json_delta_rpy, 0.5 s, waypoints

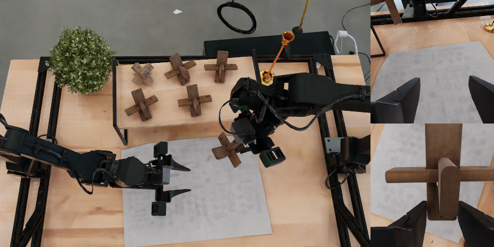R 14 -127 183, -23 35 -91, 92 39 -9, 28. L -63 13 126, 1 -92 -40, -100 2 -6, 45. Camera -201 26 926, 35 -2 -94, -2 -100 1

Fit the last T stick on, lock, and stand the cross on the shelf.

{"right": {"position": {"x": 12.3, "y": -0.4, "z": 1.7}, "rotation": {"roll": 4.5, "pitch": 1.5, "yaw": -13.3}, "grip": 0.00}, "left": {"position": {"x": 2.5, "y": 25.2, "z": 3.1}, "rotation": {"roll": 8.2, "pitch": -0.8, "yaw": 0.0}, "grip": 0.58}}
